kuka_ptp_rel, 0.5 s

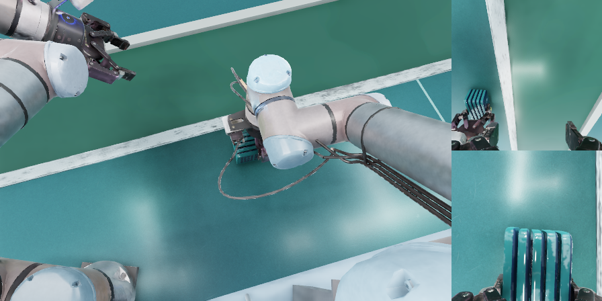R joints 108 -77 124 -137 -89 88, 400 -37 32, 0 0 -100, 94 34 -1, 68. L joints 88 -94 120 -134 -126 62, 484 262 252, 23 -60 -77, 94 35 1, 81. Camera 77 -2 765, 38 6 -92, 9 -100 -3

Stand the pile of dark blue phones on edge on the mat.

R: PTP_REL {A1 0.00, A2 0.00, A3 0.00, A4 -0.05, A5 0.00, A6 0.00}
R: GRIP(67.7)
L: GRIP(80.1)
